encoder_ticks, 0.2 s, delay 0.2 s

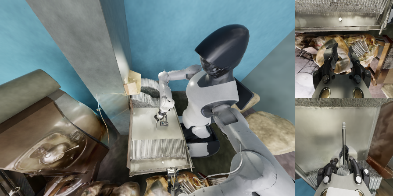R joints -12 -71 -2 -106 -40 2 74, 363 55 169, 32 25 -91, 95 -4 32, 8. L joints 126 36 -72 -80 66 -35 46, 314 503 189, 1 -38 -93, -100 -3 0, 29. Camera 476 444 1009, -4 -64 -77, -100 6 -1
1912,1242,2022,838,1591,2068,2891,8,3477,2463,1226,1140,2798,1655,2575,29

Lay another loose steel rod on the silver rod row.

1932,1122,1994,914,1626,2128,2891,0,3477,2463,1226,1140,2798,1655,2575,30
